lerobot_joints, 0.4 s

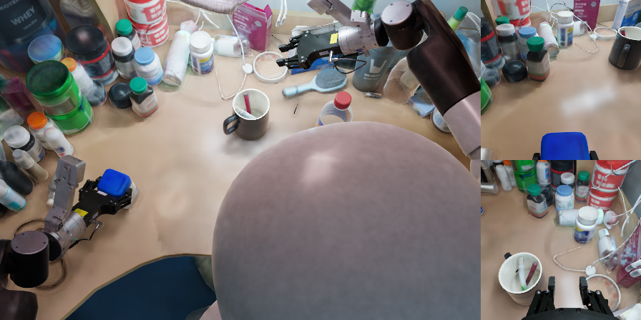R joints 60 43 -51 -61 36 19 59, 598 -173 182, 37 77 -53, 90 -43 0, 33. L joints 17 56 -1 -109 -39 28 -24, 423 271 74, 64 -48 -59, -60 -80 0, 67. Camera 22 83 968, 40 -11 -91, -25 -97 0
{"right_j1.pos": 59.7, "right_j2.pos": 42.8, "right_j3.pos": -51.3, "right_j4.pos": -60.6, "right_j5.pos": 35.6, "right_j6.pos": 19.3, "right_j7.pos": 58.7, "right_grip.pos": 48, "left_j1.pos": 17.1, "left_j2.pos": 56.0, "left_j3.pos": -0.6, "left_j4.pos": -109.1, "left_j5.pos": -38.8, "left_j6.pos": 27.6, "left_j7.pos": -24.4, "left_grip.pos": 96}

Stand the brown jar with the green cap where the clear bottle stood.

{"right_j1.pos": 59.7, "right_j2.pos": 42.8, "right_j3.pos": -51.3, "right_j4.pos": -60.6, "right_j5.pos": 35.6, "right_j6.pos": 19.3, "right_j7.pos": 58.7, "right_grip.pos": 50, "left_j1.pos": 17.0, "left_j2.pos": 57.3, "left_j3.pos": -4.4, "left_j4.pos": -113.0, "left_j5.pos": -41.7, "left_j6.pos": 32.4, "left_j7.pos": -24.0, "left_grip.pos": 100}
